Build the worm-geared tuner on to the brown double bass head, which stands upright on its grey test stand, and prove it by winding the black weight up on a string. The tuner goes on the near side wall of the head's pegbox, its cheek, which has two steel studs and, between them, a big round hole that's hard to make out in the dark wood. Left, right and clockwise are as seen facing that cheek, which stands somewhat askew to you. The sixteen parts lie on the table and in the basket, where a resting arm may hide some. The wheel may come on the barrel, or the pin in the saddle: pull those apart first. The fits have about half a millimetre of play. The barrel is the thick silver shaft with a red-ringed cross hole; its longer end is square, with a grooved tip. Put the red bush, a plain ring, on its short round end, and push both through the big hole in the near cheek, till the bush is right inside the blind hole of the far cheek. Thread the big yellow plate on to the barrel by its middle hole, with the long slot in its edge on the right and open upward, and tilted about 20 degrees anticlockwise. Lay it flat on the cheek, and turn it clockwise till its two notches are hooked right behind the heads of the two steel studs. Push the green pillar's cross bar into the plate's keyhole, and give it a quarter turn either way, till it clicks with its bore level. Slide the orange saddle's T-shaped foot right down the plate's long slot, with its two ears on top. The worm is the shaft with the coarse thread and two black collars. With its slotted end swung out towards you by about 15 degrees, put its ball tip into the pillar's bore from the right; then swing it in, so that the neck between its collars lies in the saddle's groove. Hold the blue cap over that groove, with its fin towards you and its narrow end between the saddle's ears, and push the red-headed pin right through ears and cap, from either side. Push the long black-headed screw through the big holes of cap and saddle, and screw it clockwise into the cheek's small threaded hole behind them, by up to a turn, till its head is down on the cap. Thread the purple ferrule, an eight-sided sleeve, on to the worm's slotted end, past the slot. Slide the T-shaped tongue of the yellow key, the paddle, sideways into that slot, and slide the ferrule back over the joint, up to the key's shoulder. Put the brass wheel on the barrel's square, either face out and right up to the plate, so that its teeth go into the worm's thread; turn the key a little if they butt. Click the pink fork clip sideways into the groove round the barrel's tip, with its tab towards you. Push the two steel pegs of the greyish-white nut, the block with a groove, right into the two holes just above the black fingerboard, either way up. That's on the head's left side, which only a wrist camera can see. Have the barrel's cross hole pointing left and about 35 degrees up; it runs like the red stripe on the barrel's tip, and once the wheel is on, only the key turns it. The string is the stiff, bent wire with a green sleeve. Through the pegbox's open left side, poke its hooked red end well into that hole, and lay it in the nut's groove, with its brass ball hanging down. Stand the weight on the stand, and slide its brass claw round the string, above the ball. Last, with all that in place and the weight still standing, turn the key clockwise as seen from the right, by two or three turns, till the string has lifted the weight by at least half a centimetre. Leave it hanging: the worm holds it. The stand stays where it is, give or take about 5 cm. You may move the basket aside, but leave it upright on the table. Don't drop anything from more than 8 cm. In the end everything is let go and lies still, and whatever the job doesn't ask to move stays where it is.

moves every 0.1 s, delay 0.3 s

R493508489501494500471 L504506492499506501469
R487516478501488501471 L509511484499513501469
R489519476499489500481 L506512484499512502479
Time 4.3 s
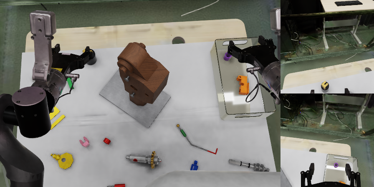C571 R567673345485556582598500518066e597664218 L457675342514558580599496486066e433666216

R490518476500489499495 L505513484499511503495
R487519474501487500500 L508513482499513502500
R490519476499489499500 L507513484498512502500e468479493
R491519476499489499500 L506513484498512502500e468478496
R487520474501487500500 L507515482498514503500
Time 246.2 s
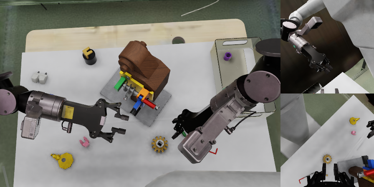C571 R521674283451583475433482572017e623588274 L490669290598503479480543412026e396610259

L500501498484490494500
L500502497484491495500
L500503497484492495500e495510484
L500502498484492495500e495511482
L499502498491495497500
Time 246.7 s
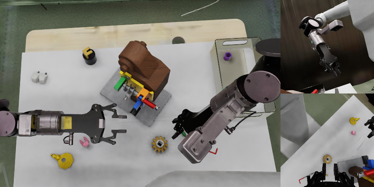C571 R521674283451583475433482572017e623588274 L489669290599488500502515401026e394615253

L500501497497499499500
hold
hold
hold
hold
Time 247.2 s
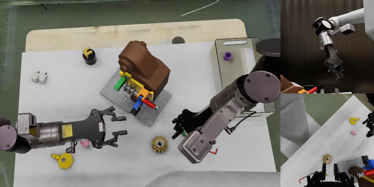C571 R521674283451583475433482572017e623588274 L489669290599485507508503400026e393617248

hold
L500501500493496498500
L500500501487493496500
L500502498484492495500
L500501498484492495500
L500502497483493495500e496505484
L499501498483493495500e496505483
L499501499483493494500
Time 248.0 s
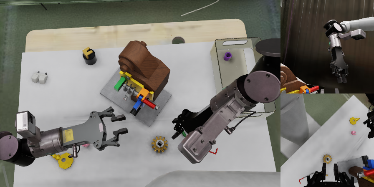C571 R521674283451583475433482572017e623588274 L489669291596481523519482404026e392618246

L500501499484494494500
L501501498484494495500
L500501498483494495500
L500501498483495494500
L500501498483495494500
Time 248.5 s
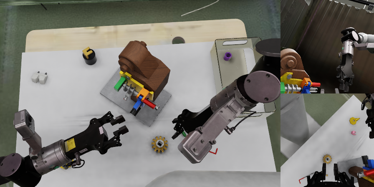C571 R521674283451583475433482572017e623588274 L489670291589481540527451417026e390619240

L501501498483495494500
L501501498483496494500
L500501498483496494500e497497489
L500501499483496494500e497496488
L500501499483496494500
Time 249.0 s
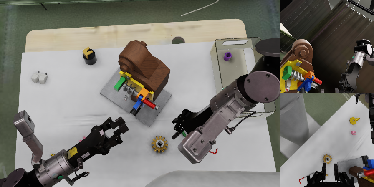C571 R521674283451583475433482572017e623588274 L489670291583486554526425439026e389617237

L500500499483497493500
L500500500483497492500
L500500500484497492500
L501500499484497492500
L501501499484498492500
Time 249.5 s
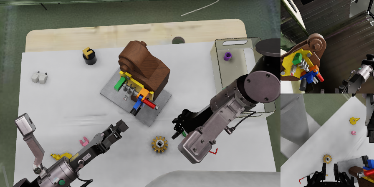C571 R521674283451583475433482572017e623588274 L489671291577494563518407468026e388615233

L501501499485498492500
L500501500485498491500
L501502500484498490500
L501502501485498490500
L502502501486498490500
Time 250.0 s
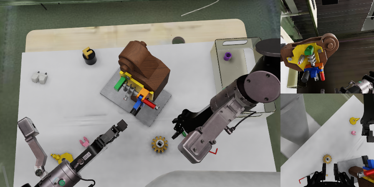C571 R521674283451583475433482572017e623588274 L489671291574501567503400498026e387613231

L502502501486498489500
L502503501486498488500
L503504502487498488500e501514475
L502507502487497488500
L500511503485496486500e511532439
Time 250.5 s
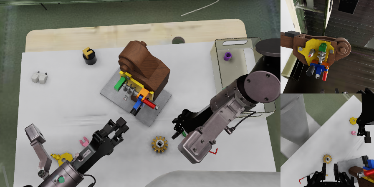C571 R521674283451583475433482572017e623588274 L489672292572504570482405525026e388615228

L499514505483494484500e523543421
L495517507482492482500e537550407
L491522511483489482500e555555402
L487525513485487484500e566550411
L487520509490489490500e550530445
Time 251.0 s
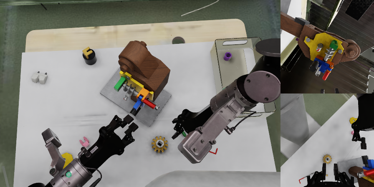C571 R521674283451583475433482572017e623588274 L495675294572501570459419543026e397629208

L495512507495493494500
L501509507497496496500
L502509506498497496500
L501507505498497496500
L502507505498497497500e524511489
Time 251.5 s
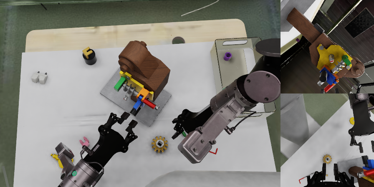C571 R521674283451583475433482572017e623588274 L493682297563501578443432547026e414643186

L502507505498497497500
L501508504497497496500
L501505503498498497500e520507492
L500503502
L499502500
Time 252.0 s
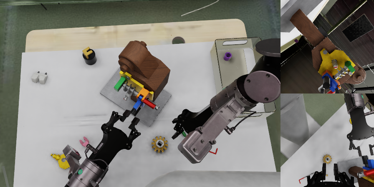C571 R521674283451583475433482572017e623588274 L494685300559499581437438546026e423648183

L500502499
hold
hold
hold
L502502501
